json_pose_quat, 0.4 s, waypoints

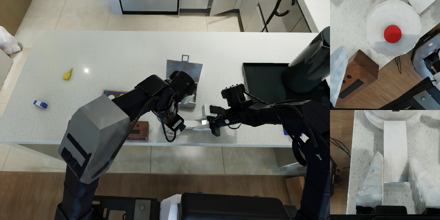R 329 -33 39, -3 81 -59, 100 3 -1, 26. L 317 68 110, 14 -11 -98, -68 -73 -1, 97. Camera 72 74 691, 43 2 -90, 4 -100 0
{"right": {"position": [0.329, -0.033, 0.039], "rotation": [0.329, -0.623, -0.637, -0.312], "gripper": 0.026}, "left": {"position": [0.317, 0.068, 0.110], "rotation": [0.028, 0.926, -0.365, 0.087], "gripper": 0.097}}

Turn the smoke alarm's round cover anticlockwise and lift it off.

{"right": {"position": [0.329, -0.033, 0.031], "rotation": [0.329, -0.622, -0.638, -0.313], "gripper": 0.000}, "left": {"rotation": [0.028, 0.927, -0.365, 0.086], "gripper": 0.098}}
